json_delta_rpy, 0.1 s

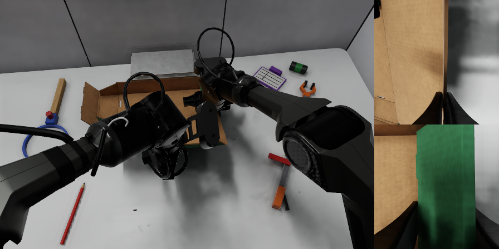R 492 -120 21, 40 -1 -92, -1 -100 1, 37. L 315 0 133, 34 -1 -94, -94 1 -34, 2. Camera 12 -8 677, 54 -6 -84, -10 -99 0

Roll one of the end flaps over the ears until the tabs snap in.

{"right": {"position": {"x": 0.0, "y": -0.5, "z": 0.4}, "rotation": {"roll": -0.3, "pitch": 0.0, "yaw": 0.1}, "grip": 0.17}, "left": {"grip": 0.00}}
